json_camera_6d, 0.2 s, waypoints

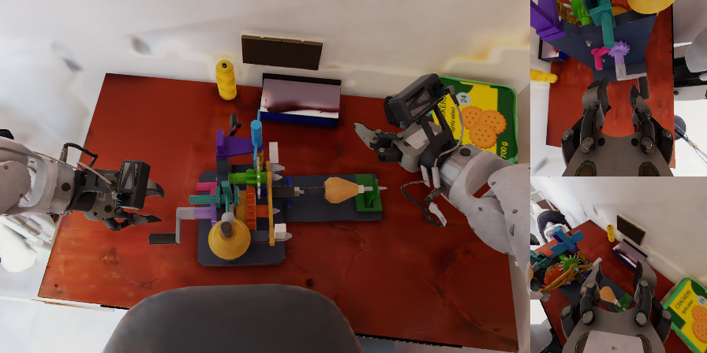R 173 -96 641, -58 -55 60, 78 -58 23, 58. L -194 53 702, 72 21 66, -9 97 -21, 33. Camera 852, 0 -37 -93
{"right": {"position": [0.173, -0.096, 0.641], "rotation": [-0.220, -0.603, -0.767, 0.783, -0.578, 0.229], "gripper": 0.058}, "left": {"position": [-0.194, 0.053, 0.702], "rotation": [0.686, -0.088, -0.722, -0.091, 0.974, -0.205], "gripper": 0.033}}

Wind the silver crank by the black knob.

{"right": {"position": [0.173, -0.096, 0.641], "rotation": [-0.220, -0.603, -0.767, 0.783, -0.577, 0.230], "gripper": 0.059}, "left": {"position": [-0.205, 0.072, 0.701], "rotation": [0.710, -0.162, -0.686, -0.043, 0.961, -0.272], "gripper": 0.041}}
